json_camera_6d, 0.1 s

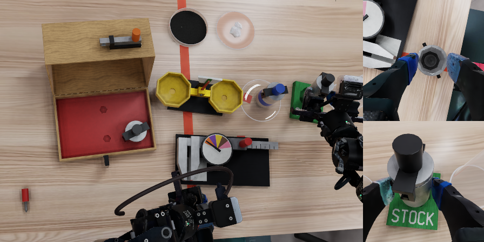R 295 -63 926, -7 -62 78, 98 10 17, 40. L 45 169 796, 43 4 90, 24 96 -15, 34. Camera 873, 20 -20 -96
{"right": {"position": [0.295, -0.063, 0.926], "rotation": [0.186, -0.778, -0.600, 0.980, 0.104, 0.170], "gripper": 0.040}, "left": {"position": [0.045, 0.169, 0.796], "rotation": [0.869, -0.286, -0.404, 0.243, 0.958, -0.154], "gripper": 0.034}}

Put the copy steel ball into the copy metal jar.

{"right": {"position": [0.295, -0.072, 0.925], "rotation": [0.193, -0.751, -0.631, 0.979, 0.105, 0.175], "gripper": 0.000}, "left": {"position": [0.040, 0.168, 0.785], "rotation": [0.871, -0.286, -0.399, 0.244, 0.957, -0.154], "gripper": 0.035}}
